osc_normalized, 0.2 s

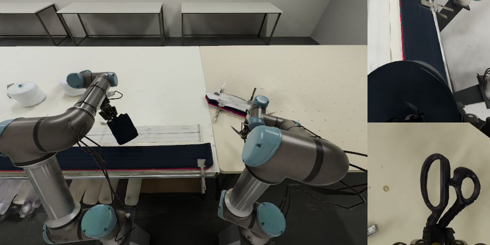R 490 -398 95, 0 0 -100, -58 81 0, 23. L 512 422 219, -50 -43 -75, -86 12 51, 41. Camera -123 8 940, 66 -1 -75, -1 -100 0

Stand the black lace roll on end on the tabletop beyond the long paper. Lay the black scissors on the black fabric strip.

[-0.066, 0.336, 0.001, 0.000, 0.010, 0.082, 1.00, 0.234, -0.022, 0.001, 0.155, -0.164, 0.008, 0.98]
